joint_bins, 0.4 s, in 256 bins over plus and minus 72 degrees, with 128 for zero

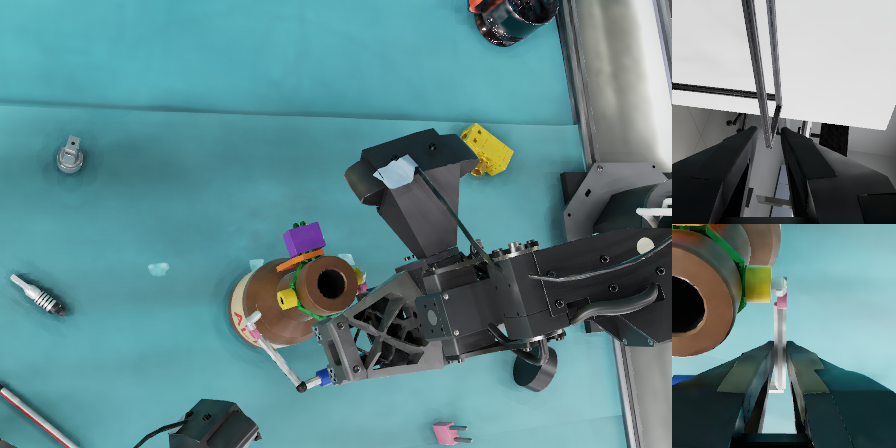R joints 9 12 1 -1 77 85, -78 -65 140, 2 -1 -100, 28 -96 2, 4. L joints -36 16 30 -25 -39 -73, -281 -2 153, -35 -91 -19, -6 -18 98, 12. Camera -114 199 696, 19 -38 -90, -9 -92 37

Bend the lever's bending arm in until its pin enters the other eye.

128 128 128 128 128 128 0 136 114 126 165 185 137 41
